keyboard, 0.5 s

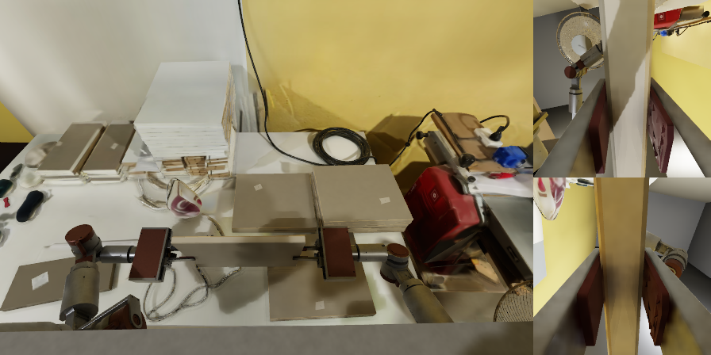R 80 723 313, -100 1 0, 0 17 -99, 19. L -234 721 313, 100 0 0, 0 -17 99, 19. Base. Head 0 50. Camera 925, -1 76 65, 100 1 0

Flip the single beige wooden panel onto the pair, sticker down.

R> d79 f1 w6 k30 q1 x6 L> d79 w4 k30 q1 x6
